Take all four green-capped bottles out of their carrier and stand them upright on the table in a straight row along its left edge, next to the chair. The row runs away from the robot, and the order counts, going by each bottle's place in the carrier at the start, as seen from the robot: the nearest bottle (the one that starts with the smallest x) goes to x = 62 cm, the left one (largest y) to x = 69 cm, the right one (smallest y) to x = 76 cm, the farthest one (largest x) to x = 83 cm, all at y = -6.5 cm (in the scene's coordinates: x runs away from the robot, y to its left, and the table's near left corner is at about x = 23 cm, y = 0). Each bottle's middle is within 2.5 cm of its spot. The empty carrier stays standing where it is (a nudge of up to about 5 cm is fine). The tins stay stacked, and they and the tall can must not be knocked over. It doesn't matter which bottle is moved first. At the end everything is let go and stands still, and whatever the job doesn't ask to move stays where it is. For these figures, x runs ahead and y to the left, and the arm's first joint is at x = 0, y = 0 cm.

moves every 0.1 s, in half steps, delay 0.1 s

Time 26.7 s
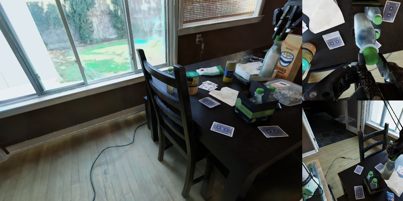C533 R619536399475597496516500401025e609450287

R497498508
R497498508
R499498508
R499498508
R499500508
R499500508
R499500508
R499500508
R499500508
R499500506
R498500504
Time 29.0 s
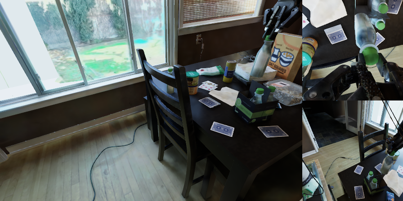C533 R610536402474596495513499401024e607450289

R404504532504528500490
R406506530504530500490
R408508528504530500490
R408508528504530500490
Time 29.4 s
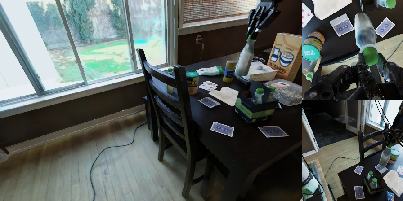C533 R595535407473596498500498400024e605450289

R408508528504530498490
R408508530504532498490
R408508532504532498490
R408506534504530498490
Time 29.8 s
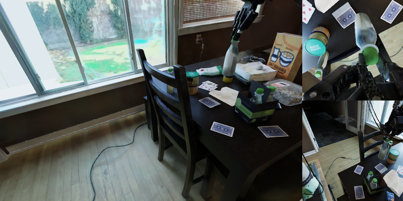C533 R581535410473596502486498401024e603450291

R409508540504530498490
R409508546504530500490
R412514551506530500490
R414520555506530498490
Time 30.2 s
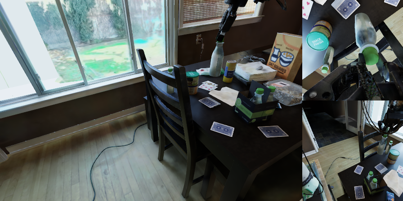C533 R567536414474596505472497404024e599451293

R421528559506530498490
R423534561504530498490
R427542566506530498490
R432546570506530498490
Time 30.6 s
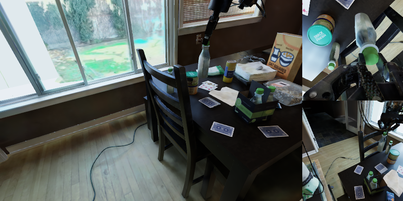C533 R555541420475597508459497409024e594453299

R438552571506530498490
R442554573506530500490
R444556575506530500490
R446556575506530500490
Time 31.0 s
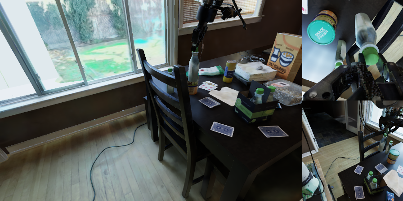C533 R547549428477597511446497416024e588458307

R446556575506530498490
R446556575508530497490
R446560573508522497490
R448562571508516499490
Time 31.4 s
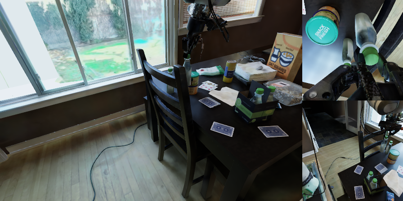C533 R540559436479597514435497424024e582464315

R451566566508510499490
R457568564508506499490
R468546551508504499490
R476544544508502499490
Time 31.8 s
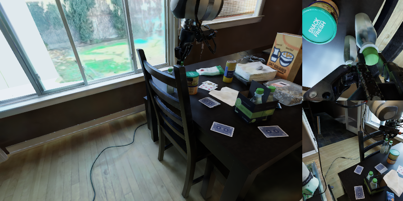C533 R534570442480597514432496427024e577471322

R483540538508502499490
R487536533508500499490
R490526529508500499490
R492522525510500499490
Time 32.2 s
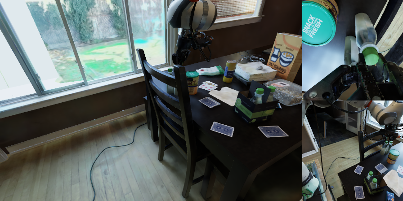C533 R532578445480597514431496428024e575477326

R494518521510500499490
R493514517510500499490
R493512515508498499490
R495510514508498501490
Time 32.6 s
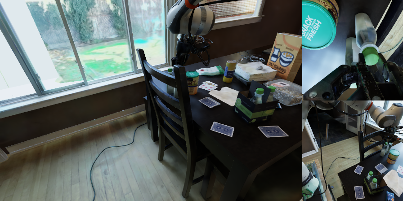C533 R531582446481597515431497428024e574479328

R495504514508498501490
R499504512508498499490
R501504508508496497490
R501502508510496497490
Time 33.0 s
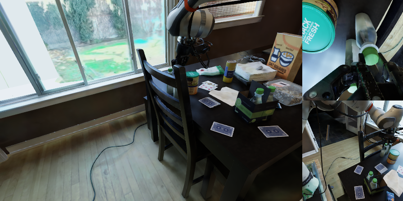C533 R531585446480597514430496428024e574480329

R500502506510496497490
R500502506508496497490
R500502506508496497490
R500502506508496497490
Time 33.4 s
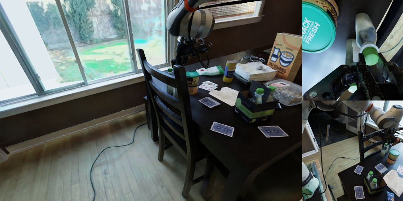C533 R531585446480597515430496428024e574480329

R500502506508496497490
R500502506508496497490
R500502506508496497490
R500502502508496497490
R500502500506496498490
R502502496
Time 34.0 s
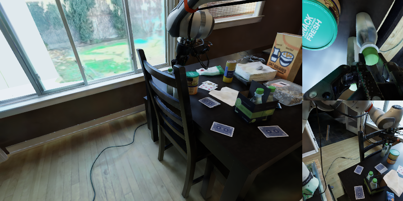C533 R531585447480597517431498428024e574480329

R503502494
R503502494
R503502494
R503504494500500496530
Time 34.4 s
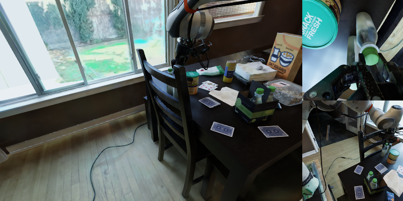C533 R531585448480596517431499427024e574480329

R503504494500500496530
R503502494500500496530
R503498494500500496522
R503478494500500496514
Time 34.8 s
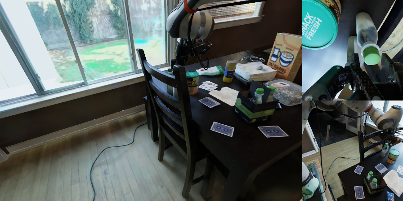C533 R531585448480596517431499427044e574480329

R503460494500500496505
R511428487500494496500
R518400480500488496500
R541404458498482496500
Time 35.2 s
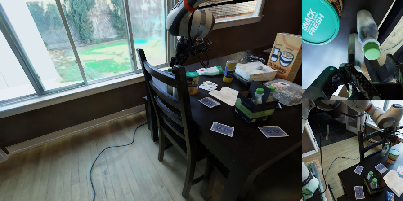C533 R531581448480596519432500426054e575479328

R563418439496476496500
R584450423496474496500
R593474410494474497500
R590488402494472499492
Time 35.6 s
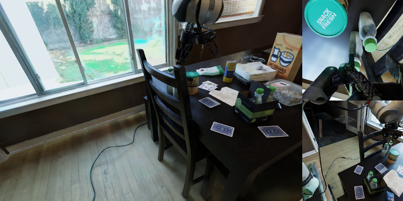C533 R537570445478596518440501420054e579472323

R584494399494472499492
R578494399496472500494
R576492399498472502500
R572490404498474504500
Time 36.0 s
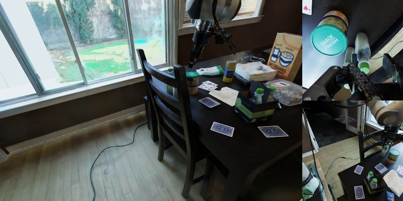C533 R550571436478597513452501412046e586465318

R572490406499474506500
R573490408500474506500
R573490410500474504500
R573490410498474504500
